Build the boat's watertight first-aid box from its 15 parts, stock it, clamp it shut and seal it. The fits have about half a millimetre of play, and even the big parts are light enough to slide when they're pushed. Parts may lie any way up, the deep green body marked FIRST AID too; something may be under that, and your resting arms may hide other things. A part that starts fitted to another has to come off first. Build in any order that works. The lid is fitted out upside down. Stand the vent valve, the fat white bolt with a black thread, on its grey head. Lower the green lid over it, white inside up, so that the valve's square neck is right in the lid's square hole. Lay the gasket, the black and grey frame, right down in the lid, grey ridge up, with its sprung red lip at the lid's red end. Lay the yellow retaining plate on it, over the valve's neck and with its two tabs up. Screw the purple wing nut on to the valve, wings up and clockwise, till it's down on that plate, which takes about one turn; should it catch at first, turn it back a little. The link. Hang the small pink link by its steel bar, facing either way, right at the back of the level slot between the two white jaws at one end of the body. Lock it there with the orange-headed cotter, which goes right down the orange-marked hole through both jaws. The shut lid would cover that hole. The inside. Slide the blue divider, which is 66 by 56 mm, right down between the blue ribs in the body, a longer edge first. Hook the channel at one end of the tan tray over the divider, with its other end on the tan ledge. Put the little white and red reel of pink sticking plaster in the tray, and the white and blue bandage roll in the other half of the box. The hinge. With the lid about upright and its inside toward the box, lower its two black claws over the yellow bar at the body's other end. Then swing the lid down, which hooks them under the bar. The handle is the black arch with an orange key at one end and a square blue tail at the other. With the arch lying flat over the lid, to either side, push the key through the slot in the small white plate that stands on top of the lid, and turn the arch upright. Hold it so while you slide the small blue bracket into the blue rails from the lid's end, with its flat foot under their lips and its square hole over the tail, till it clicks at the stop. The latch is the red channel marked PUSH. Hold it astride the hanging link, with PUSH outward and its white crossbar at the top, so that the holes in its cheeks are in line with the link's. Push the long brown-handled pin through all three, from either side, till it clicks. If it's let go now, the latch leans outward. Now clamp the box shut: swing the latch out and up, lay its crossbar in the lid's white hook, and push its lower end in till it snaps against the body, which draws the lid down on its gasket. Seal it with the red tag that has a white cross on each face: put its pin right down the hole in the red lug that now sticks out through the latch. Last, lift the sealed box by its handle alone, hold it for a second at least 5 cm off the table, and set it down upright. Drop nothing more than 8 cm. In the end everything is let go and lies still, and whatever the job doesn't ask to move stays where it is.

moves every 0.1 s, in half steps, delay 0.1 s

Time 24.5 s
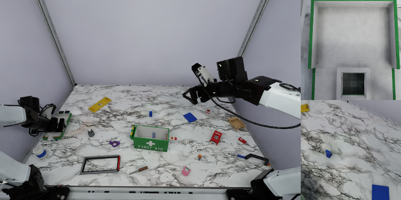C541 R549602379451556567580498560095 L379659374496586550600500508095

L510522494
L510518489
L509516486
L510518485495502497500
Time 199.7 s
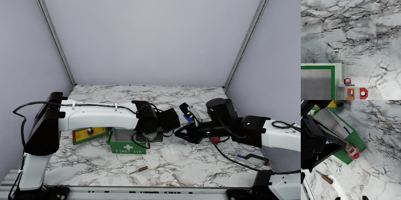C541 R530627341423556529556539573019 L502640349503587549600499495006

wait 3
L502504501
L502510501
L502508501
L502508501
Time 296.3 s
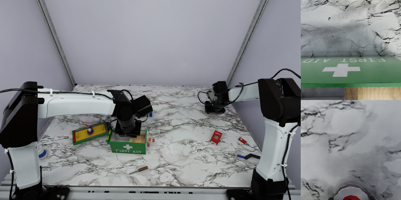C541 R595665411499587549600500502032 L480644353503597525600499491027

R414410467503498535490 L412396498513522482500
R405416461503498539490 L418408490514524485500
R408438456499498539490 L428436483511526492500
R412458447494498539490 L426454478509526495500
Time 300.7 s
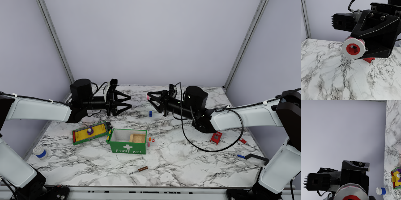C541 R501604372413501550506599509032 L483609372599508514514499401056

L520462490517518484500
L516466490516516485500
L517474493513516486500
L518480495511516487500
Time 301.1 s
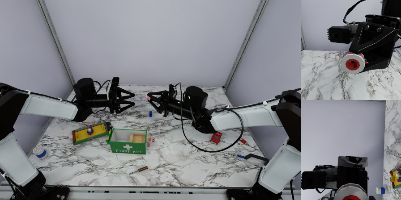C541 R501604372413501550506599509032 L487606373600501508508503400056

L518480495510516489500
L517478493511514490500
L510480489511512492500
L506482487508508493500
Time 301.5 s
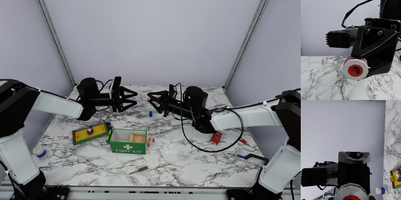C541 R501604372413501550506599509032 L489605375600497503503506400056

L502486487506508496500
L501488489504506495500
L501490489504506497500
L501490489504506497500
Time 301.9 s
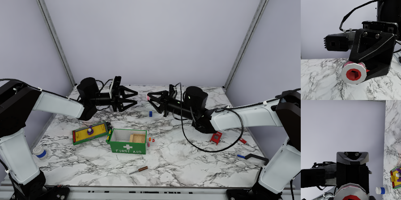C541 R501604372413501550506599509032 L490605374600496502502507400056

L502494492
L501494494
L502496496
hold
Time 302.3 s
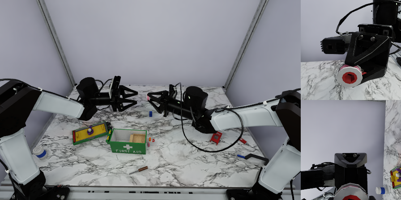C541 R501604372413501550506599509032 L490604373600495500500508400056

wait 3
L516502503499498502500
L532500507498496504500
L531502506497498505500
L530506508497496505500
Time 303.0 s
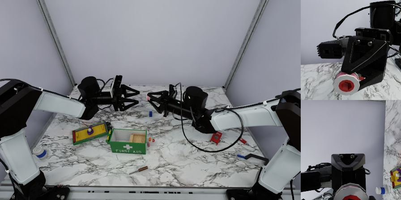C541 R501604372413501550506599509032 L493602372600494497498509400056

L525512512497494505500
L518514513497492505500
L520512514498492504500
L519510511498494504500
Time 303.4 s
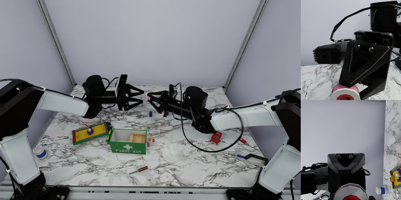C541 R501604372413501550506599509032 L497601372600495497497509400056

L519508511498494504500
L520508510498494504500
L518510509498494504500
L518510509
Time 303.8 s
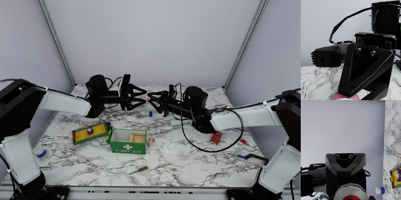C541 R501604372413501550506599509032 L500601372600495497497509400056

L515510510
L508510511
L504510511
L502510510
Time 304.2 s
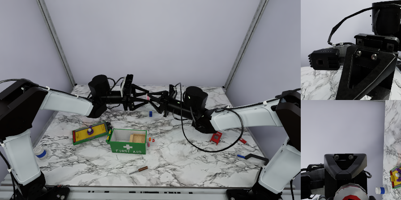C541 R501604372413501550507599509032 L502601372600496497497509400056

L500510509
L500510509
L501510507
L500508504
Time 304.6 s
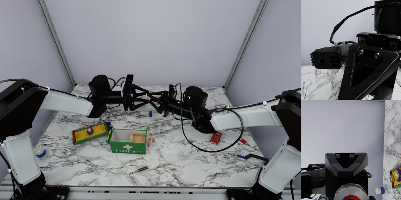C541 R501604372413501550507599509032 L502602373600496499499508400056

L501504503
hold
hold
hold
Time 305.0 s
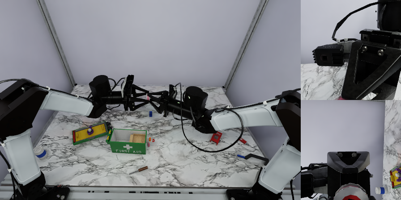C541 R501604372413501550507599509032 L502603373600497500500508400056

hold
L498498499501502498460
L498498499501502498460
L498498499501502498460
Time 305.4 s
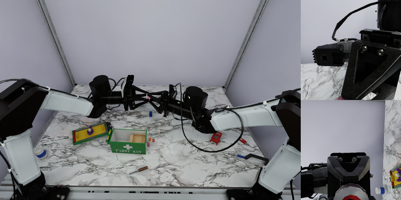C541 R501604372413501550507599509032 L502603373600497500500508400032

L498498499501502498469
L498498499501502498469
L500498500501500498469
hold
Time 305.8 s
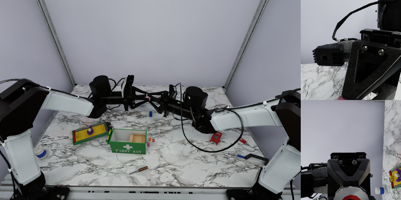C541 R501604372413501550507599509032 L502603373600497500500508400032

L499496497
L498496499
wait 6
R499498502500500500514
R499498502500500500514
R499498502500500500513
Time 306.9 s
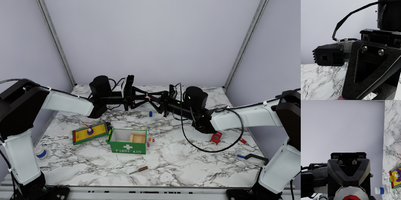C541 R501604372413501550507599509038 L502602373600496500500509400032

hold
L500506500
L500506500
R514498494 L500506500
R529498485 L500506500
R549498472 L500506500
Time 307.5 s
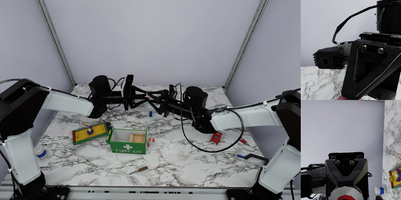C541 R502604371413501550507599509044 L502602373600495500500510400032

R564504464 L500506500
R563508470 L500506500
R553510477 L500504500
R543516479502498487500 L499510493498500513490
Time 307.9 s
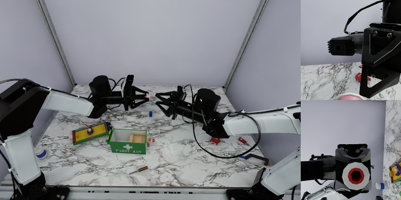C541 R510602366413500550505599510044 L502602373600496500500509400032

R542522478506496478500 L497516488500500522490
R551526473511494463500 L493522481501500536490
R559532469515492454500 L490518475506500543490
R564542464517492446500 L490518475507500550490
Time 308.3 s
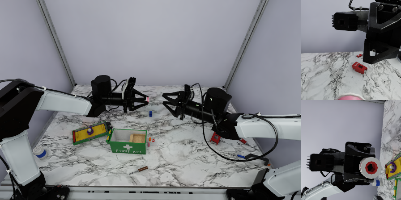C541 R517599363413503549512598515044 L501607372600508500499505400032

R565554462517490442500 L490524475508500553490
R565566462514490438500 L487536476504500557490
R565572462513490435500 L483546474503500559490
R566566463513490435500 L482548473502500561490
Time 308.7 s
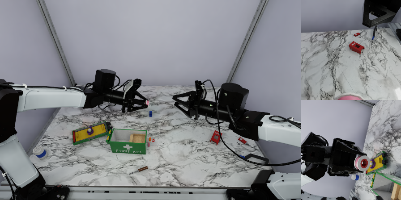C541 R528599358414515549531591527044 L501609369595531500498506400032

R567556461515488436500 L478544472505500560490
R568542464516488439500 L478542472505502560490
R567532466518488440500 L475544473502502561490
R566530463518488440500 L476548475502500561490
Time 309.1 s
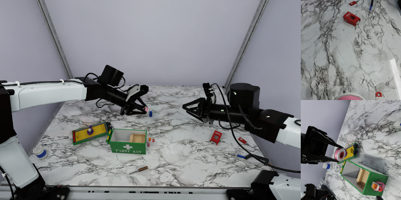C541 R538604353419534549553577535044 L499614364583556500496506400032

R569532462518488440500 L475558477499500562490
R573534464518490440500 L474564476498500564490
R577532468518492440500 L473560478498500564490
R577530468520492441500 L473552478501500563490
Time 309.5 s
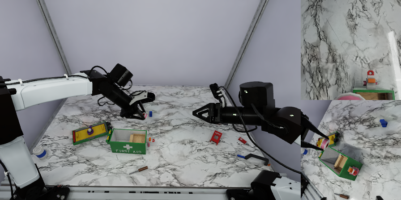C541 R548605346426547549567558546044 L498620360564576500494504400032

R577528468520492441500 L471548477501498563490
R579528469518492440500 L471548477501498563490
R579526469519492438500 L468548478499498562490
R578524471518492440500 L466548479498498564490
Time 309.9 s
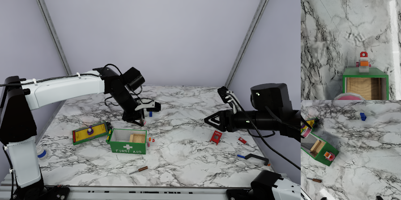C541 R559606341437558552577535554044 L497626357541591500492504400032

R571522472516492443500 L463544480497496561490
R554520479511492454500 L466532484499496548490
R548518483508494460500 L466528484498496546490
R542514487508494464500 L468522484498496541490
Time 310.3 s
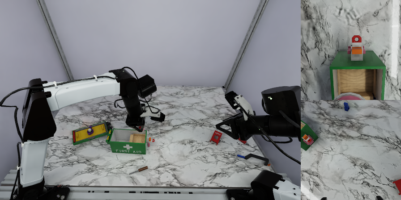C541 R568608337449565556580513558044 L495632354517599500491501400032

R536508490508496470500 L477518489499496535490
R522504495506496478500 L480524490499496526490
R513502500502498486500 L484522492498498517490
R506500501502498492500 L487520498499498511490
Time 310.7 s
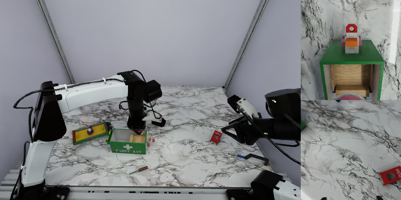C541 R572609335456568558580502560044 L493634352504600501492501400032

R504498502501498494500 L492524498498498508490
R503498504 L494530499498498508490
R503498504 L493532497498498508490
R502500505 L496528498499498506490
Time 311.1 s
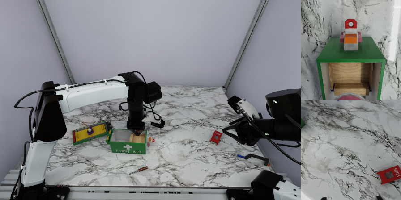C541 R573609334456569558580500561044 L492635352501600500493501400032

R500500504 L498522499
R500504504 L500516500
L500514500
L498516499
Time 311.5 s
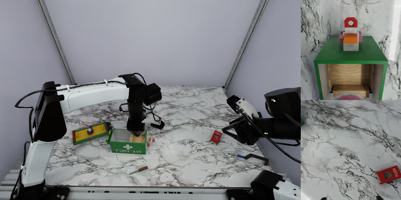C541 R573609335457570557579499561044 L492637352501600501493501400032

L498514499
L498514499
L501510498
L500508500
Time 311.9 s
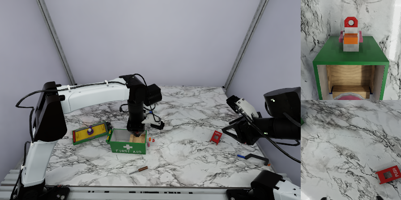C541 R573609335457570557579499561044 L491638352500600501493501400032

L500506500
hold
hold
hold
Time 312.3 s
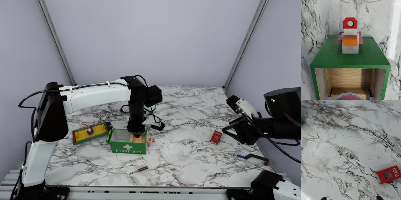C541 R573609335457570557579499561044 L492639352499600500493500400032

L502512501
L506524501499502497490
L506534501
L508538502
L509534504
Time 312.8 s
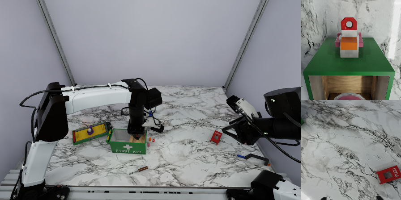C541 R573609335457570557579499561044 L491643352498600500493500400032

L510530503
L510524503
L508516502
L506514501
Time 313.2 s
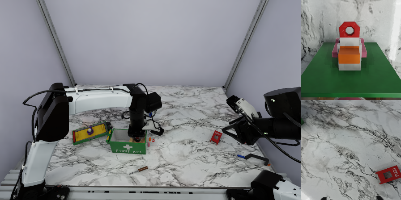C541 R573609335457570557579499561044 L491647352498600500493500400032

L504514500
L502516496498502499490
L501516498
L503512499
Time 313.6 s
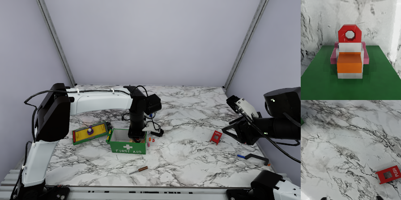C541 R573609335457570557579499561044 L491650352499600500493500400032

L503508499
L503504499
L504504497
L504504497
L503504499
L503504499
L503504499
L503504499
L503504499
L503502499
L503502499
L503502499
L503502499
L503502499500500500514
L503502499500500500511
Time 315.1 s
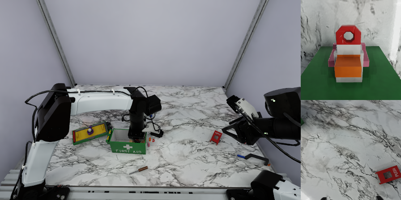C541 R573609335457570557579499561044 L491650352498600500493500400032

L503502499500500500510
hold
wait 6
L495478497498500504500
L489456495497498505500
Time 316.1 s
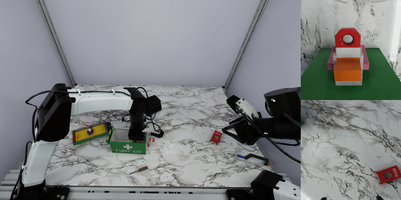C541 R573609335457570557579499561044 L492651352499600500493500400041

L482432496498492504500
L474410499501486498500
L444416497501472498515
L421420493502458496515
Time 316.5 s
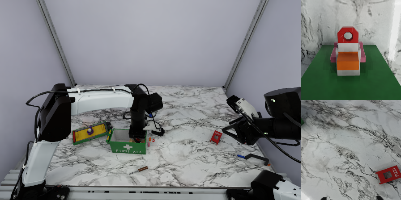C541 R573609335457570557579499561044 L492647351497600499494499400044

L401422493504446495510
L390430494504440495500
L393442493504438497500
L397454493504438497500
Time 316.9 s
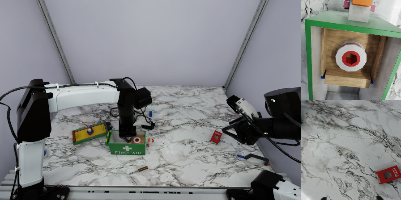C541 R573609335457570557579499561044 L479640350498600499515499401056

L401462494504438497500
L402464495504438495500
L404466496507438495500
L404468496507440495500
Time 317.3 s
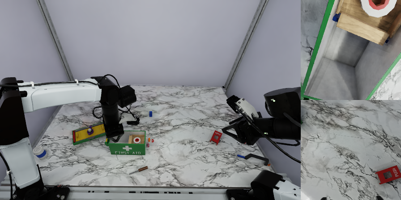C541 R573609335457570557579499561044 L464638348497600497541499409056

L405470494506440496500
L404474496506440496500
L403478494506440496500
L401482490505440498500
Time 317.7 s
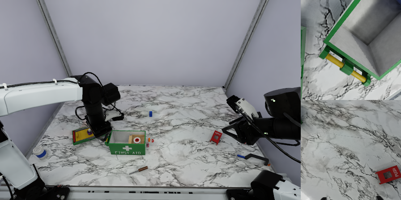C541 R573609335457570557579499561044 L450636347498600497565499424056

L403482489505440498500
L405482490505440498500
L404486487503442499500
L403486485503442499500
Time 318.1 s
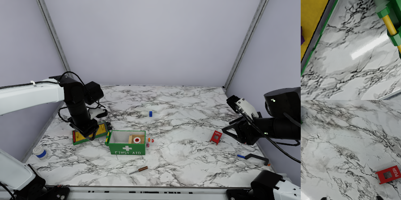C541 R573609335457570557579499561044 L436635346499600498583499445056

L402488482503442499500
L401490479502444501500
L403492476502444501500
L406494475499446502500
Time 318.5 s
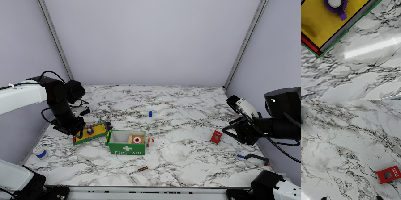C541 R573609335457570557579499561044 L422635345501600499595499470056

L406496475499446502500
L406498475499446502500
L406502475501446503500
L408502474502448501500
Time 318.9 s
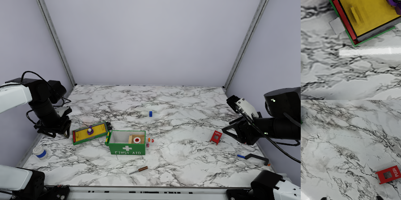C541 R573609335457570557579499561044 L407635343501600499600499498056

L410506475502448501500
L415506479504452502500
L440504482503468504500
L450504485503474504500
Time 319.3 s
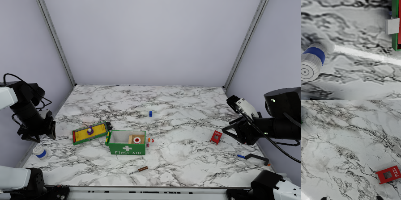C541 R573609335457570557579499561044 L394637340502600498596499526056

L454504489503478504500
L451506487503476504500
L457506488503478504500
L469506490501486503500
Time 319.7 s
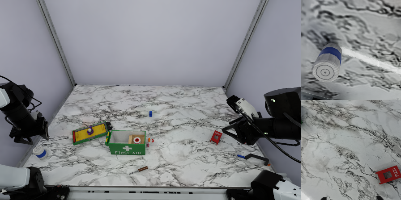C541 R573609335457570557579499561044 L387638339502600499592498538056

L474504490501488503500
L476504491501490503500
L476504491501490503500
L476506491501488503500
